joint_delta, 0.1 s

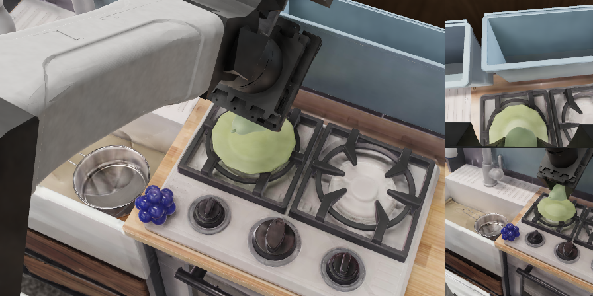R joints -5 92 62 -24 0 1, 377 -33 82, 58 -6 -81, -10 -99 0, 36. Camera 13 -162 606, 49 23 -84, 42 -91 0

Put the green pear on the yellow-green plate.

R500509494515500500495
